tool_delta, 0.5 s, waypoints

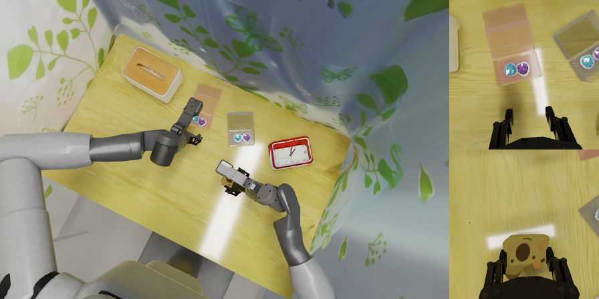R 24 1036 60, -43 86 26, 51 0 86, 55. L -115 981 214, 18 92 36, 90 0 -44, 49. Camera 1096, 0 99 16, 100 0 0

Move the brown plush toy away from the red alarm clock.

R504504529505499492478 L500500500500500500500
